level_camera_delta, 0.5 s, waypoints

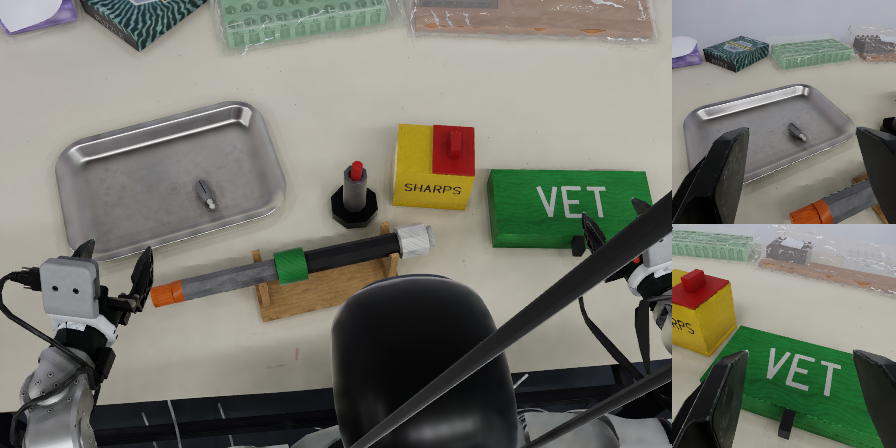R 328 758 436, -25 21 95, 96 -7 27, 59. L -235 708 358, 16 17 97, 99 -4 -16, 60. Camera 908, 0 87 48, 100 0 0

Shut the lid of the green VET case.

done
